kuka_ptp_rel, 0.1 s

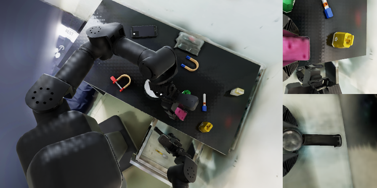R joints -42 -52 81 -108 10 26 50, 336 -139 -206, 1 31 -95, 93 35 12, 51. L joints -75 38 -63 -112 102 72 21, 421 -19 88, 22 -55 -80, -89 -46 7, 47. Camera 228 19 808, 11 19 -98, 87 -49 0

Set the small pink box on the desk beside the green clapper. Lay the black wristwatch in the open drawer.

R: PTP_REL {A1 0.01, A2 -0.03, A3 -0.02, A4 0.03, A5 -0.03, A6 -0.05, A7 -0.02}
R: GRIP(58.2)
L: PTP_REL {A1 -3.13, A2 -6.12, A3 -3.88, A4 6.23, A5 -7.80, A6 1.66, A7 -7.68}
L: GRIP(2.8)
